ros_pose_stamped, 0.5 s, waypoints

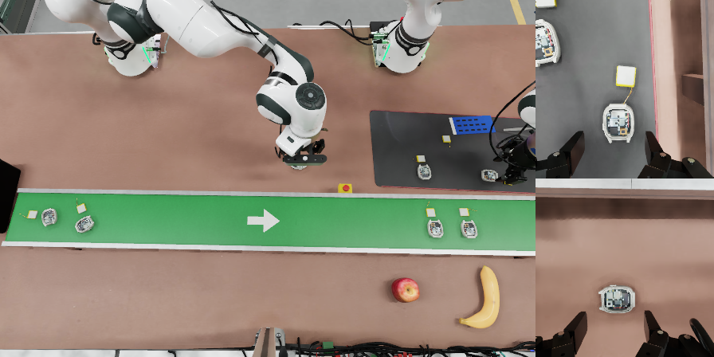R 432 113 76, -1 0 -100, 2 -100 0, 64. L 482 767 61, -1 0 -100, 99 -14 -1, 67. Camera 859 22 1055, -33 -1 -94, 0 100 -2
right_pose: {position: {x: 0.4317, y: 0.1129, z: 0.0762}, orientation: {x: 1.000, y: 0.010, z: -0.003, w: 0.001}}
right_gripper: {position: 0.0644}
left_pose: {position: {x: 0.4819, y: 0.7669, z: 0.0609}, orientation: {x: -0.754, y: -0.657, z: 0.004, w: 0.002}}
left_gripper: {position: 0.0669}

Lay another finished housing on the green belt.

right_pose: {position: {x: 0.4317, y: 0.1130, z: 0.0762}, orientation: {x: 1.000, y: 0.010, z: -0.002, w: 0.001}}
right_gripper: {position: 0.0650}
left_pose: {position: {x: 0.4834, y: 0.7679, z: 0.0288}, orientation: {x: -0.742, y: -0.671, z: 0.000, w: -0.001}}
left_gripper: {position: 0.0665}
